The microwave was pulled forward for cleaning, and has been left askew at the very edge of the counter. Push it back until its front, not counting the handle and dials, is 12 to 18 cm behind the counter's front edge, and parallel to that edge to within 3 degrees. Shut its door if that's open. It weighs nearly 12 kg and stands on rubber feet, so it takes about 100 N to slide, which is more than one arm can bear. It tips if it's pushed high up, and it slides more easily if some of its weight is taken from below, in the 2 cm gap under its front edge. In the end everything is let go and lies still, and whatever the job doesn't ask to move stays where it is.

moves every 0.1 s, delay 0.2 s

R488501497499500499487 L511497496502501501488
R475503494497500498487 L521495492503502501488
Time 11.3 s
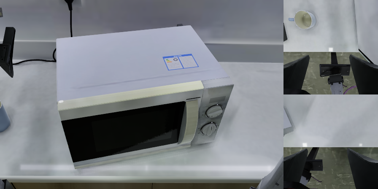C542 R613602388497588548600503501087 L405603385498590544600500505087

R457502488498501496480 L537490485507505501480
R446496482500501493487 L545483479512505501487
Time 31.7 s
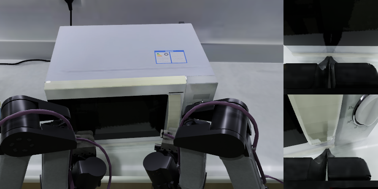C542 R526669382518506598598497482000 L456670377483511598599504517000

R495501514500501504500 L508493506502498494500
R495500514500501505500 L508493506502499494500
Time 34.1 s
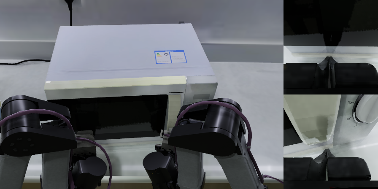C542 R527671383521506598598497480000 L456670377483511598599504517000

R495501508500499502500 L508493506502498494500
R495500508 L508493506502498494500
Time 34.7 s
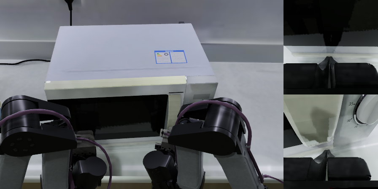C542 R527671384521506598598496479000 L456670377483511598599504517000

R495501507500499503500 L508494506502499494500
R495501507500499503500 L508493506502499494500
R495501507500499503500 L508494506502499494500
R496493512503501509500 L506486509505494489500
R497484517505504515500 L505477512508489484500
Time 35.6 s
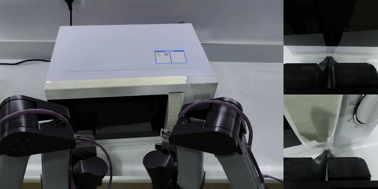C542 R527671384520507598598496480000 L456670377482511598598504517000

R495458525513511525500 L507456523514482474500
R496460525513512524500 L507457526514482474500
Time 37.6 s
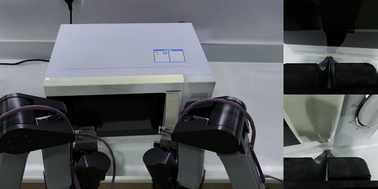C542 R526671385517508598598494483000 L455670380477511597597507522000

R497460532514517521500 L518442532518484467500
R496459531513517521500 L518443533518484467500
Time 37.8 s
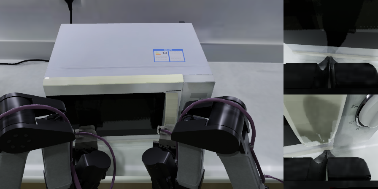C542 R525671385518508598598493483000 L455670380476512596597508523000

R497460531513517521500 L519443533519484467500
R497459531514516522500 L519442533519485467500
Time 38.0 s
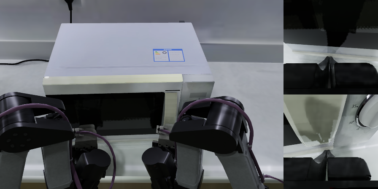C542 R525671386519508598598492482000 L454670381476512596597508523000

R496458531513515522500 L519442534519485467500
R498459532513516522500 L519444534519484467500
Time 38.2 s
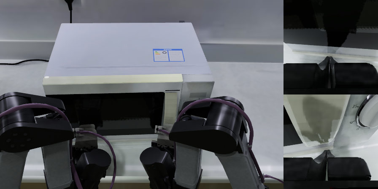C542 R525671386519507598598491482000 L454670382475512596597508524000

R499460532514517522500 L521445534519485467500
R499459532514516522500 L521446536520484467500
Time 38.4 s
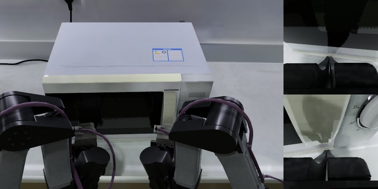C542 R524671386519508598598490482000 L454670382475512596597508524000

R499460533513516522500 L521446537520484467500
R499461534513517522500 L521447537520484468500
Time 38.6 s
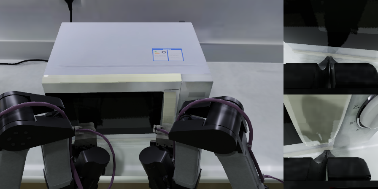C542 R524671386519508598598490482000 L453670383475512596597507525000

R500461534514517522500 L521448537519485468500
R500460533514516522500 L521449538519486469500
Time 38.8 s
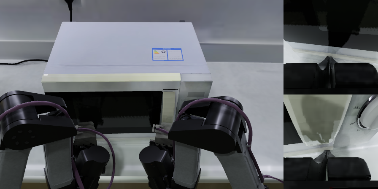C542 R524671387519508598598489482000 L453670384473512596596506527000

R500461533514516521500 L521450538519486468500
R501463534513517521500 L522451538519487469500
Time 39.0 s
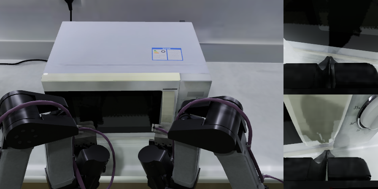C542 R523671387518508598598490482000 L453670384471511595596506528000

R503464534513518520500 L522452538519488470500
R503464535513518521500 L522451537519488470500
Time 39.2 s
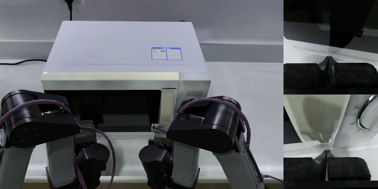C542 R523671387518507598598490483000 L452670385470511595595505530000

R503464534513517521500 L521449540519487468500
R502462534513517521500 L521450538518488470500
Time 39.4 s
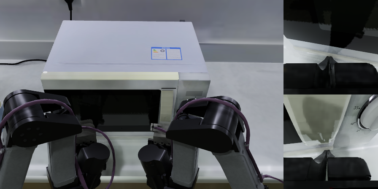C542 R523671388519507598598489482000 L452670385469510595595504531000

R502462534513517520500 L521449538518488470500
R502461534513517520500 L520446541519486469500
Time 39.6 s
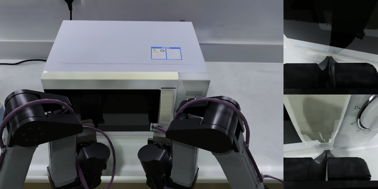C542 R523671388519507598598489482000 L452670386468510594595504532000

R502462536513517520500 L520447538519488470500
R502461535513517520500 L522441546520486466500
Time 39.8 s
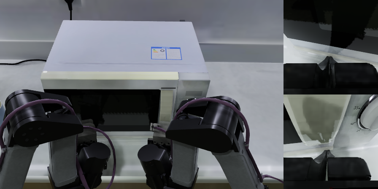C542 R523671388519507598598489482000 L451670385468509594595505532000

R502462536513517520500 L520447539517488471500
R502462535513517521500 L524439546520487466500
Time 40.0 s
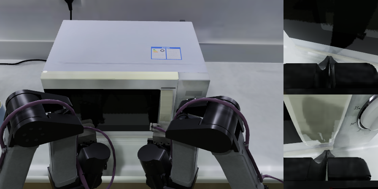C542 R522671388519507598598489482000 L451670385466508594594505533000

R502463536513517521500 L520445538518490470500
R504464536513517521500 L520444534519491469500
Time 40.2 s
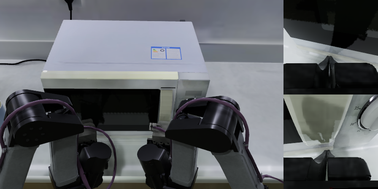C542 R522671389519507598598488482000 L451669387464509593593506536000

R504464536513517521500 L521440537521490466500
R504464536513517521500 L520443534519490469500
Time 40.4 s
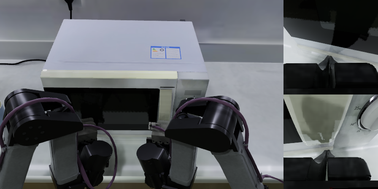C542 R522671389519507598598488482000 L451670387463509593593506536000

R503463536513517520500 L518442534519490469500
R503463537513517520500 L518441534520489469500
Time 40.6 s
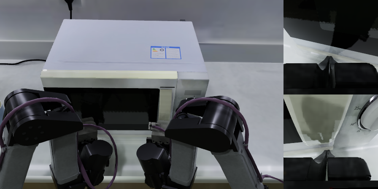C542 R522671389519507598598488482000 L451670387463509593593507536000

R503461536513517520500 L518440534521489468500
R503460535513516520500 L518440533521489468500
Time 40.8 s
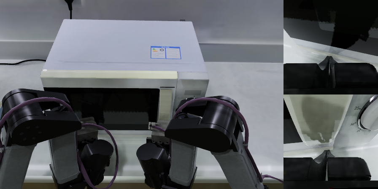C542 R522671389520507598598488481000 L451670387463509593593508536000

R503459534513516521500 L518441533521489468500
R504459533513517521500 L519438534522488466500
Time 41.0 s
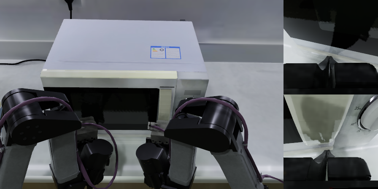C542 R522671389520507598597487481000 L450670387463510592593508536000

R504460534513517521500 L518442533521489469500
R503463531512515519500 L518446530519490471500
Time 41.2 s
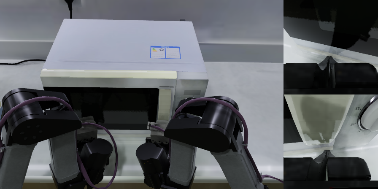C542 R522671389520507598597487481000 L450670387463510592593507536000

R503466527511514517500 L518451527518491473500
R503467524510513516500 L519455525517492474500
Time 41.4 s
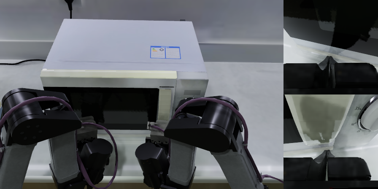C542 R522671389520507598597487481000 L450670388463510592593508536000

R503468524510513516500 L519456525517492474500
R502469522510513515500 L518459524516492475500
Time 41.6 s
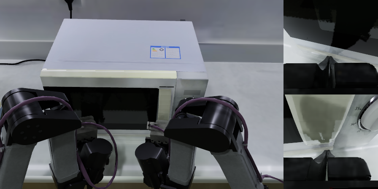C542 R522671389520507598597487481000 L450670388463510592593508536000

R502470520509512514500 L517463523515492477500
R502471517508511513500 L517466522515492478500
R501472515508511512500 L516468520514493479500
R501472513507510511500 L515470519513493480500
R501472513508510512500 L516469519513493480500
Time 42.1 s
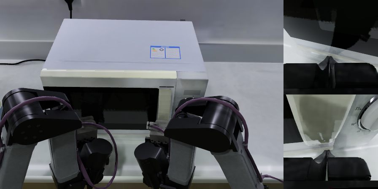C542 R522671389521507598597487480000 L450670388463509592593507537000

R501472514508510513500 L516469519513493480500
R501473514508510513500 L516470519513493480500
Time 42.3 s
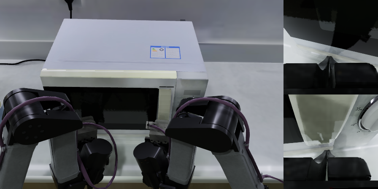C542 R522671389521507597597485480000 L450670388463509592593507537000

R501474514509510513500 L516470519513493480500
R500500500500500500500 L500500500500500500500
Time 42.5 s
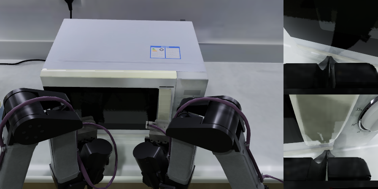C542 R522671389521508597597485480000 L450670388463509592593507537000

R500500500
R500498500 L500499500
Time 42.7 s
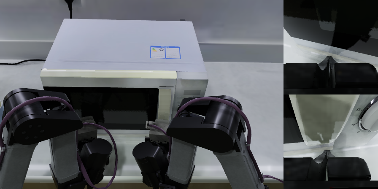C542 R522671389521508597597485480000 L450670388463509592593507537000

hold
hold
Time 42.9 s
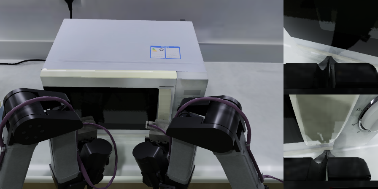C542 R522671389521508597597485480000 L450670388463509592593507537000

hold
hold
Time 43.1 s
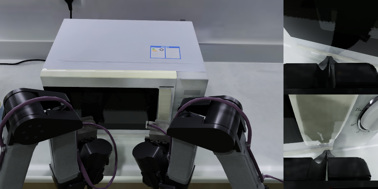C542 R522671389522508597597485480000 L450670388463509592593507537000

hold
R500498495499498503514 L500497494500502498514
R500498488498496504513 L500496488498505497513
R500495479497493508536 L500492479497510495536
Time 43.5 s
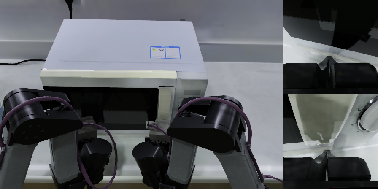C542 R522671389522508597597484479002 L450670387463509592593507537003

R498495472496490511527 L505489473496514491526
R499495467494488512540 L507485470496516489540
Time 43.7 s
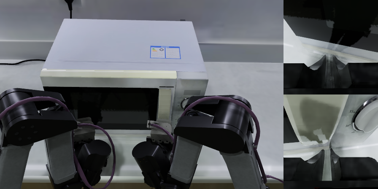C542 R523668386521509597597485481024 L448669384465512593594511534024

R498497465493487512527 L509481471496516486527
R496498470493488513537 L510481475497514485537
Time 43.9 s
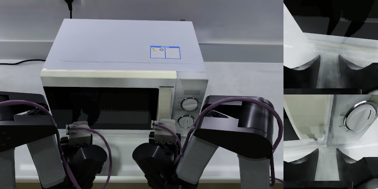C542 R524665382518511598598488484044 L447668380471515595595513527044

R495500474493490512523 L510482480497512486523
R496509483494492507512 L509490488498508489512
